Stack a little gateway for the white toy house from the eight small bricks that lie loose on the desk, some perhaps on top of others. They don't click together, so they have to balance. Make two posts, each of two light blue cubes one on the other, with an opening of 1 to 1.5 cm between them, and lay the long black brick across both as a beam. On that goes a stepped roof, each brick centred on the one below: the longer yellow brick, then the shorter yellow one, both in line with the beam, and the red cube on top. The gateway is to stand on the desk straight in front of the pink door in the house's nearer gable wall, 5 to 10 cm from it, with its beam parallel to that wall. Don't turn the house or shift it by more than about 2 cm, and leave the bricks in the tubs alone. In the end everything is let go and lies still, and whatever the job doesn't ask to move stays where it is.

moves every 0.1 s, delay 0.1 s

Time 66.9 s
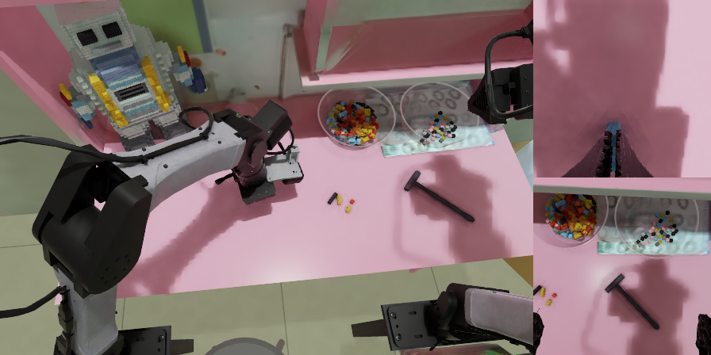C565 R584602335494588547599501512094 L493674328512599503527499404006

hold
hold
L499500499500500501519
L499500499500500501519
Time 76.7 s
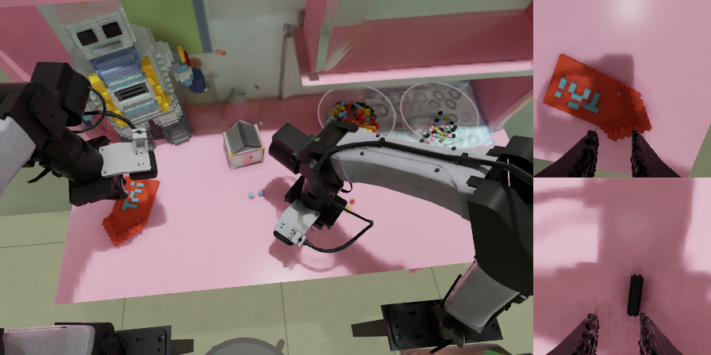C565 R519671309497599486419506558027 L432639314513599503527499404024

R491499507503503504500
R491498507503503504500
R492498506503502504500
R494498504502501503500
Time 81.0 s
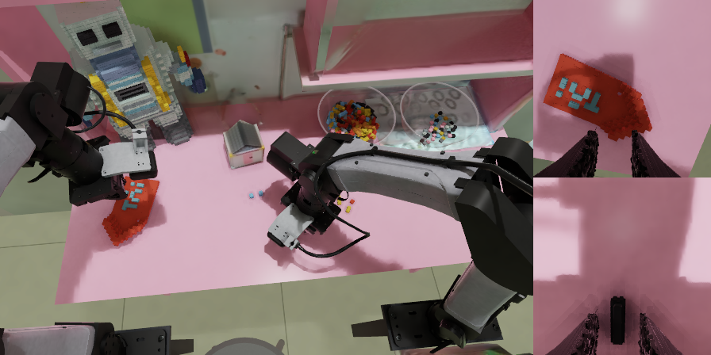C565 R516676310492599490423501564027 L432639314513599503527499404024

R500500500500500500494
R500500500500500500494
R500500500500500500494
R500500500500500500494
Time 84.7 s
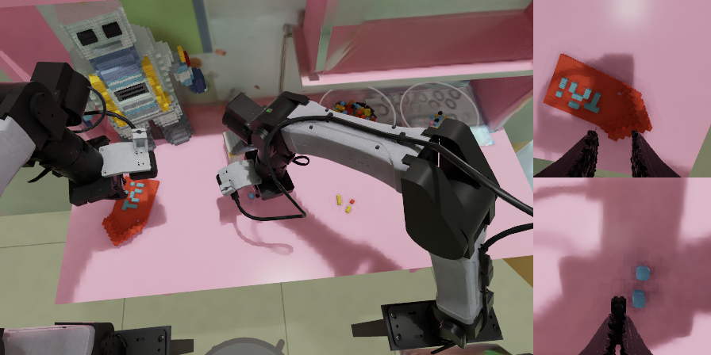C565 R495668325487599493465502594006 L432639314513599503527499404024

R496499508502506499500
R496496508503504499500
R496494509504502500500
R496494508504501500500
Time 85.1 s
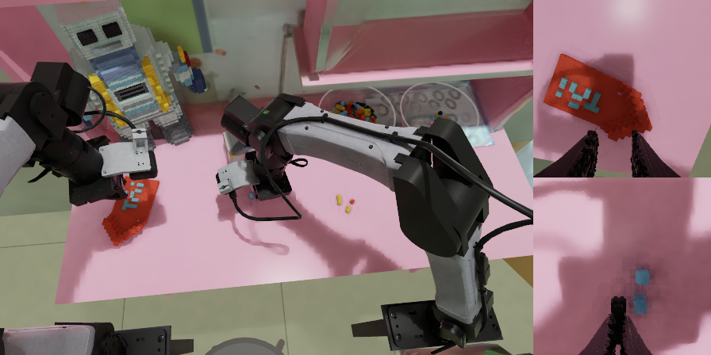C565 R495669325488599492470504595006 L432639314513599503527499404024

R497494508504501500500
R497494508504500500500
R498495507504500499500
R500497505
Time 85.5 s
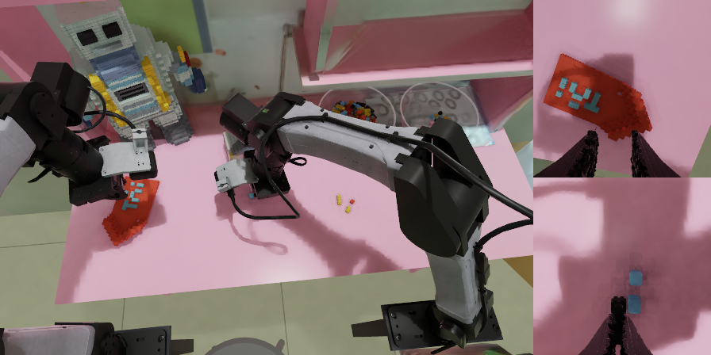C565 R494668326488599494471502596006 L432639314513599503527499404024

R501500502
R502501501
R502501500
hold
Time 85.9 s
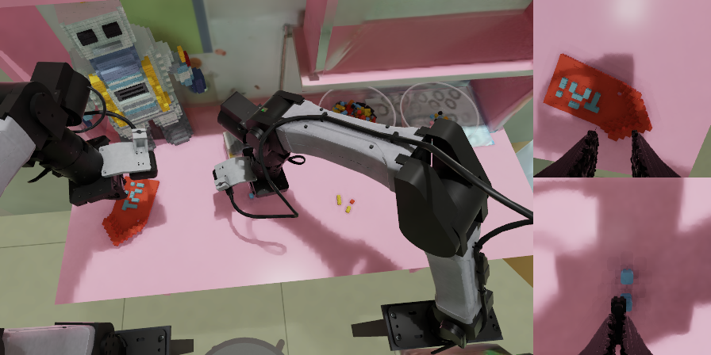C565 R493668327488599496471501596006 L432639314513599503527499404024

hold
hold
R497502500
R493503500
R493504500
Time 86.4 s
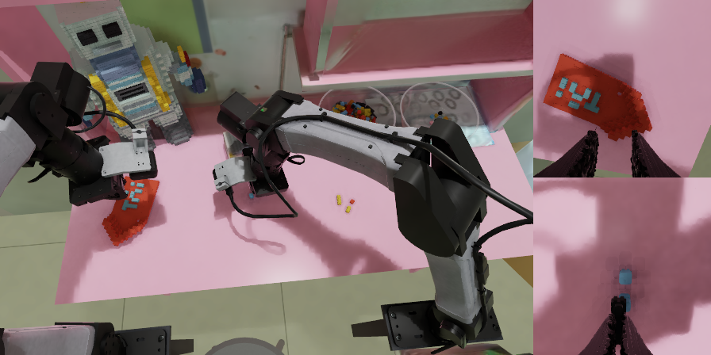C565 R493668327488599496471500596006 L432639314513599503527499404024

R495505498
R497505498
R498506499
R498506499
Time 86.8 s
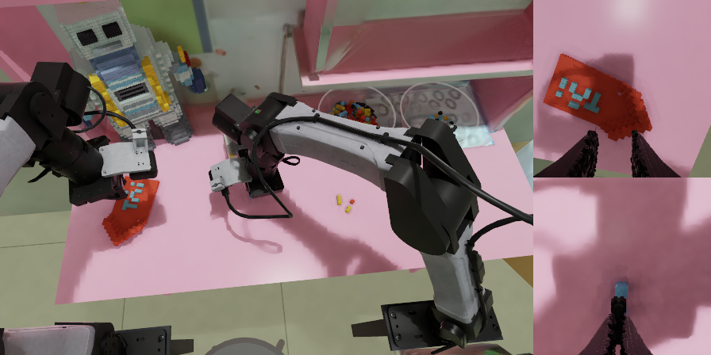C565 R491669327489599496470501596006 L432639314513599503527499404024

R499506500
R499506500
R499506500
R499506500
R499507500
R499507500
R499507500
R499507500
R498507500
R499507500
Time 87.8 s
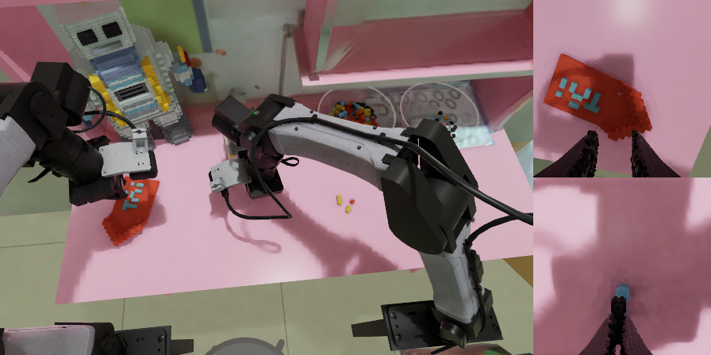C565 R491671327489599495471501596006 L432639314513599503527499404024

R500506499
R500503500
hold
hold
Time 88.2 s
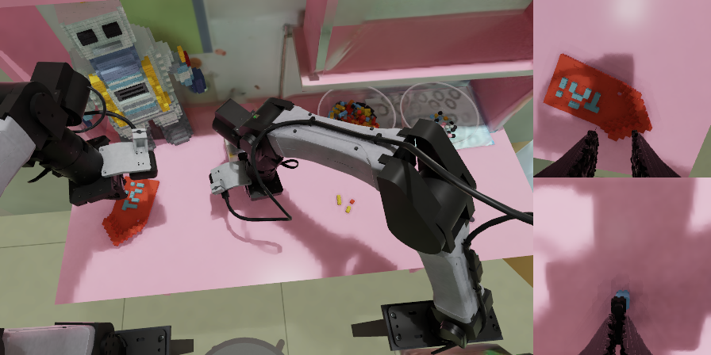C565 R491672327489599495471501596006 L432639314513599503527499404024

hold
hold
R501500501
R502499502
R502500502
R502499503
R502499503
R502499503
R502499503
R502499503
R501499502
R501499501
R501500501
R501500501
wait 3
R501500502
R501499502
R501499502
hold
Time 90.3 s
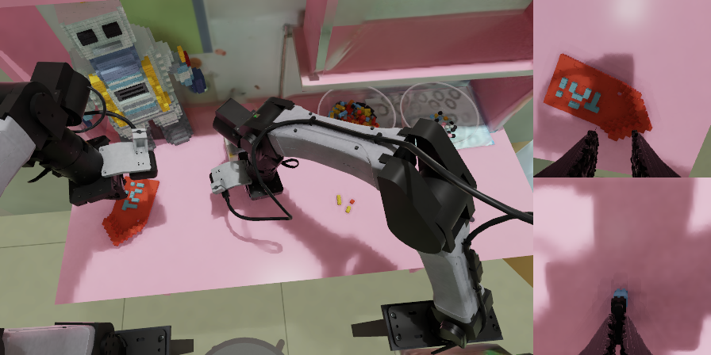C565 R491672328489599496470501596006 L432639314513599503527499404024

hold
R500499501
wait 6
R500500500500500500518
R500500500500500500518
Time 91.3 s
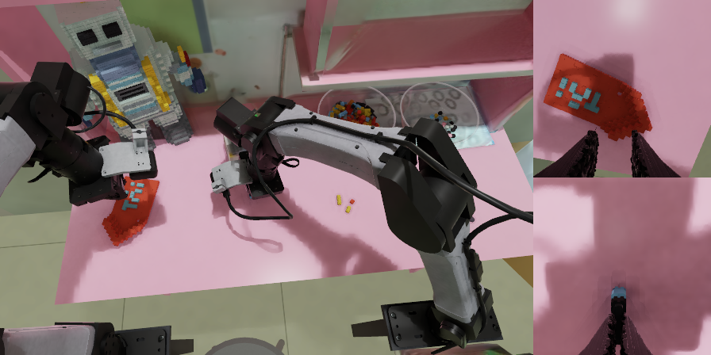C565 R491672328489599496470501595009 L432639314513599503527499404024

R500499500500500500511
hold
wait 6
R500493500
R500486500
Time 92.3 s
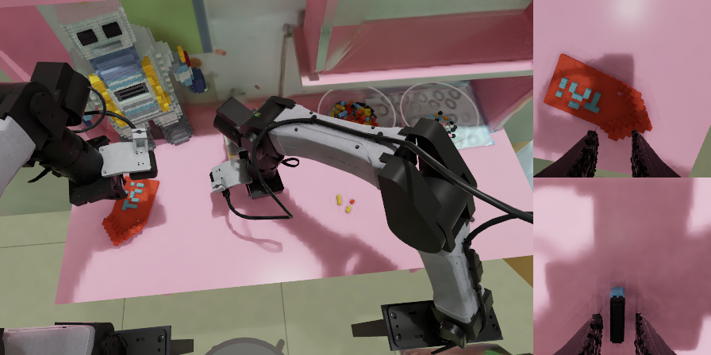C565 R491672328489599496470501595023 L432639314513599503527499404024

R501478499
R503474498
R507477496499505499495
R510481495499510499495
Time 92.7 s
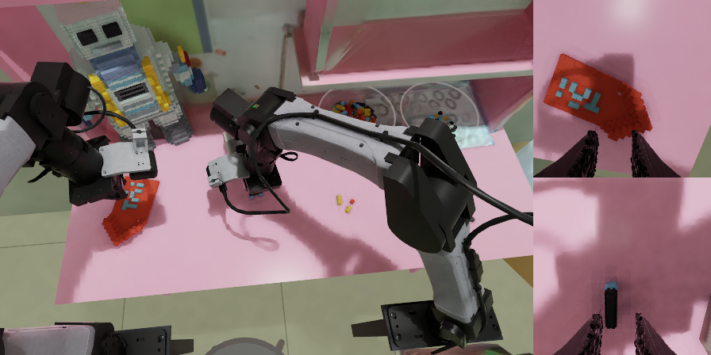C565 R490667329488599496470500595022 L432639314513599503527499404024

R516484494499518500500
R520482494500524500500
R525481494500528501500
R525480497502530502500
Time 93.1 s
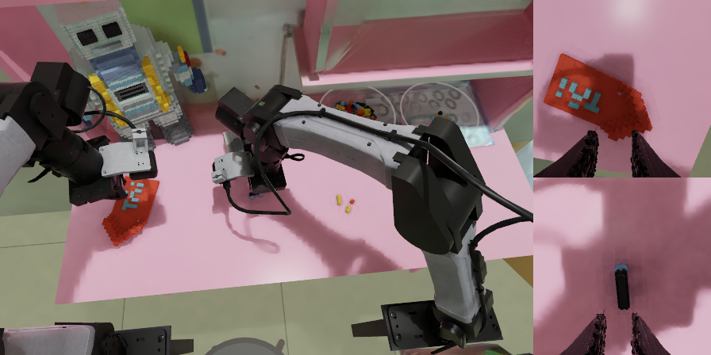C565 R495666328490599495483503599019 L432639314513599503527499404024

R525483498503531503500
R523486500504531503500
R521487501505531504500
R520488502505531504500
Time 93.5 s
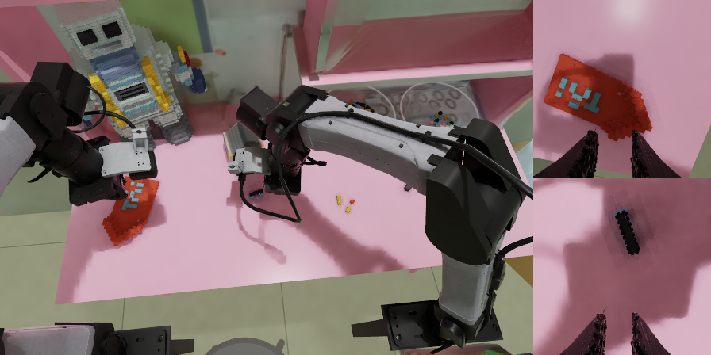C565 R504664326492600496510505599019 L432639314513599503527499404024

R521489502505532504500
R521489502505532504500
R522490502505532504500
R522491502506531503500
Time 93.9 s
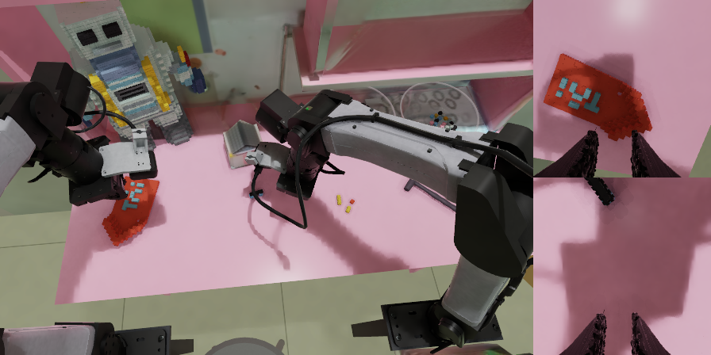C565 R512664325493600499537504593019 L432639314513599503527499404024

R522492502506531503500
R522494503506531503500
R522495503506531503500
R522495503506532503500
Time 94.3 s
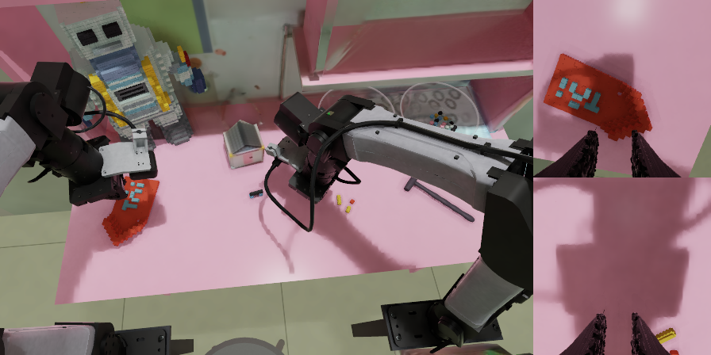C565 R520664324494600502561502579019 L432639314513599503527499404024

R522496502506532503500
R522497502506531503500
R523499502506531503500
R522500503506531503500
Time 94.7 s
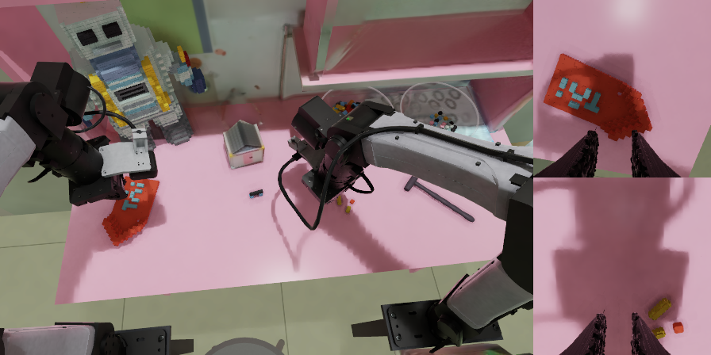C565 R528665324496600504581500559019 L432639314513599503527499404024

R520502503506530503500
R517502504507527502500
R513502504507524502500
R508499504507517502500
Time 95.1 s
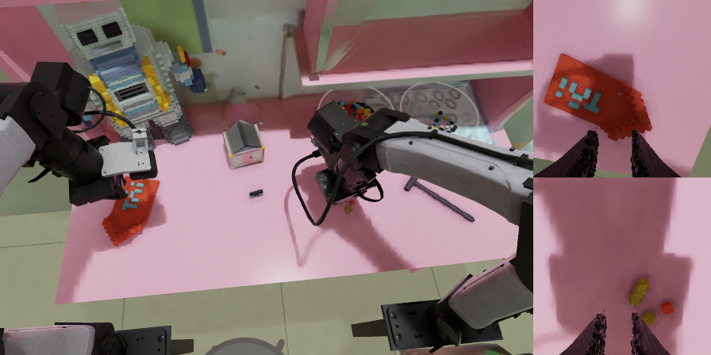C565 R534667323499600505593499537019 L432639314513599503527499404024

R506499505507516503500
R505499505507516502500
R506501504506517502500
R506501504506517502500
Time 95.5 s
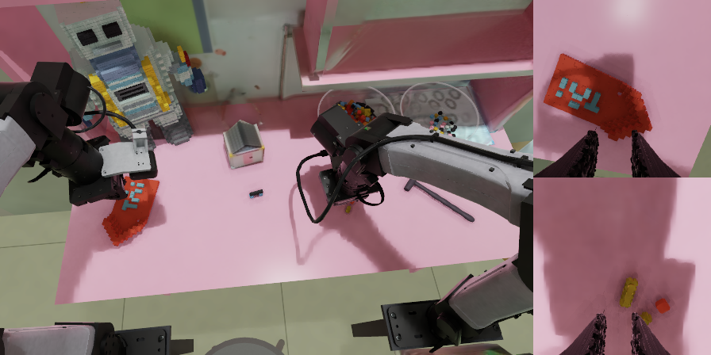C565 R536669323500600507597499524019 L432639314513599503527499404024

R505502504506517502500
R504503503506518501500
R503501504505514501500
R502500503505510501500
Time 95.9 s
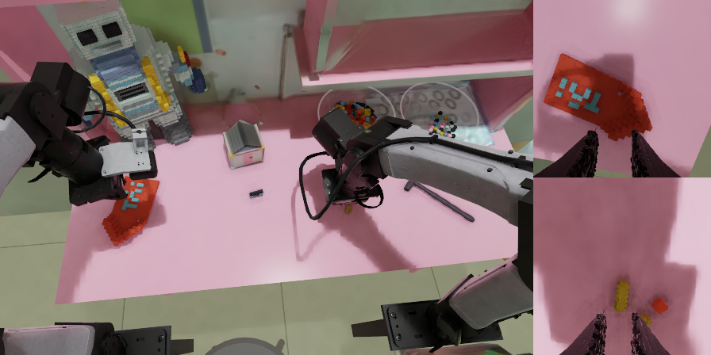C565 R537671324501600508599499511019 L432639314513599503527499404024

R502500502505507501500
R502500502504505501500
R502499501504504501500
R502499502504503501500
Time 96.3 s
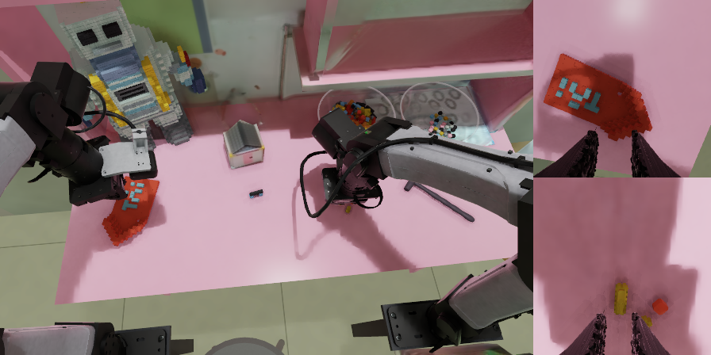C565 R537671324501600509600499506019 L432639314513599503527499404024

R501498502504503500500
R500496503504502501500
R499495503503501501500
R500497501
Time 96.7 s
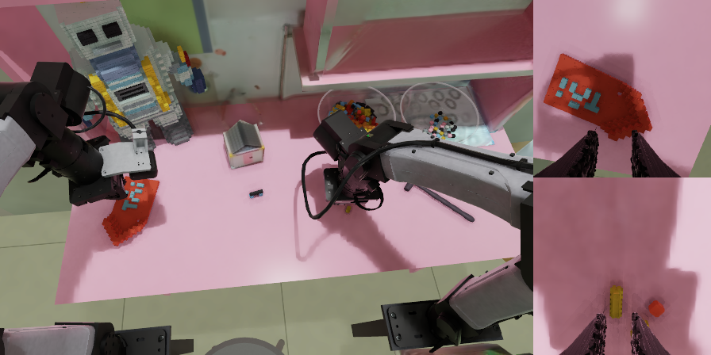C565 R538671324501599511600499503019 L432639314513599503527499404024

hold
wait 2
R499505499
R498508499499501500500
R498508500
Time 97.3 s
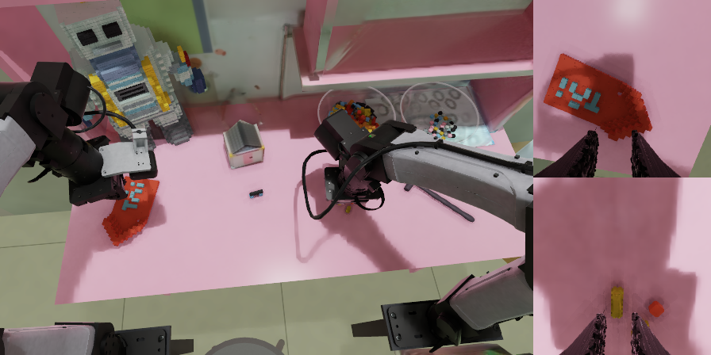C565 R538671325500599513600500502019 L432639314513599503527499404024

R498510500
R499512500
R499514499
R499514499
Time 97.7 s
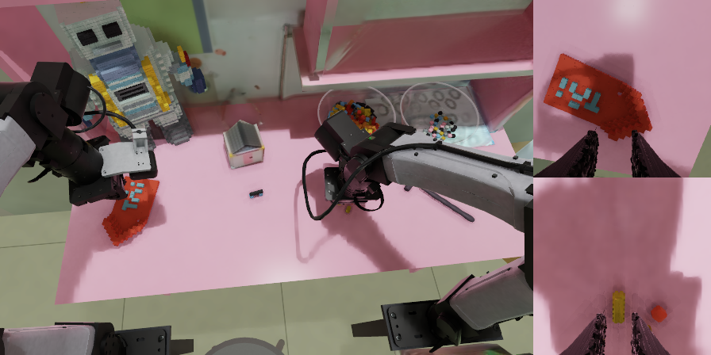C565 R538671325499599514600501501019 L432639314513599503527499404024

R500514499
R500514498498500498500
R500513497497500498500
R500512498497499498500
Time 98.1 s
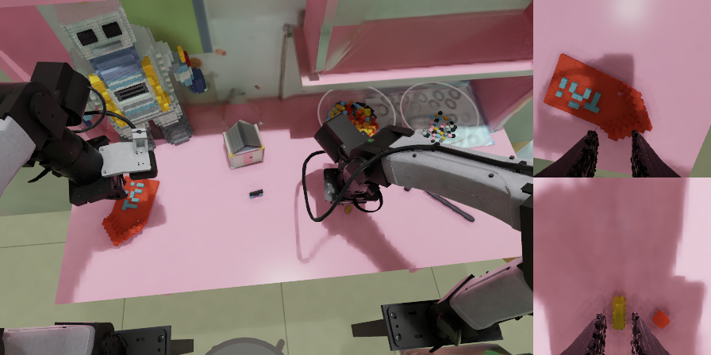C565 R537673325499599514600501501019 L432639314513599503527499404024

R500512497497499498500
R500511497497499498500
R500511497497499498500
R500511497497499498500
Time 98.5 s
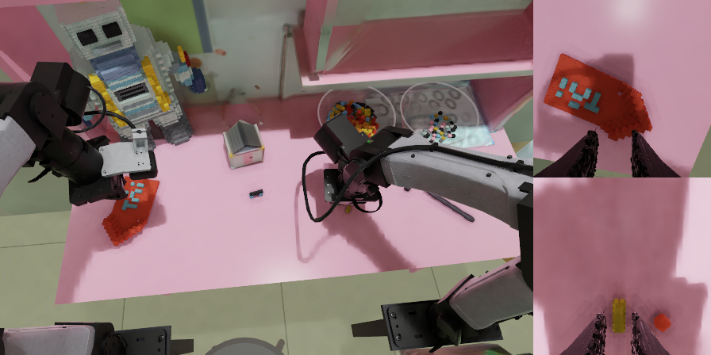C565 R537673325499599514600501501019 L432639314513599503527499404024

R500511497497499498500
R500509497
R500505498
R499502499
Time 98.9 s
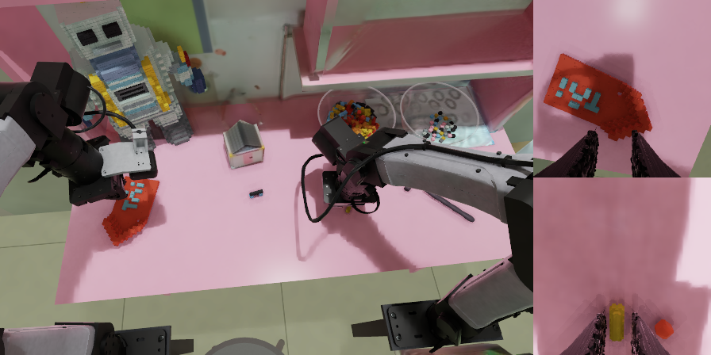C565 R538676325501599512600499501019 L432639314513599503527499404024

hold
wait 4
R500500500500500500495
R500500500500500500495
R500500500500500500494
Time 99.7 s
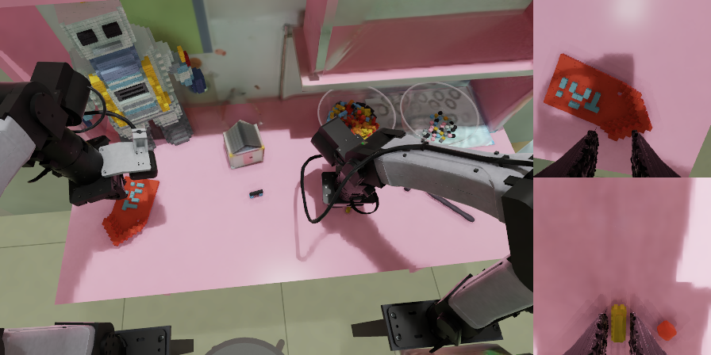C565 R537676325501599512600499501015 L432639314513599503527499404024

R500500500500500500495
R500500499500500500495
R501500499500500500495
R501500499500500500495
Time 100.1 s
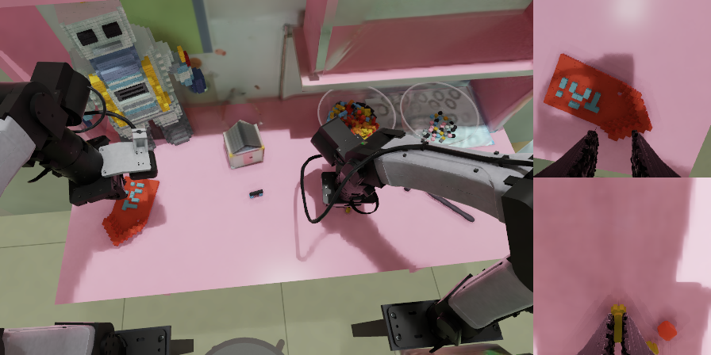C565 R537676325501599512600499501007 L432639314513599503527499404024

R501500499500500500495
R501500499500500500495
R501500499500500500495
R501500499500500500507
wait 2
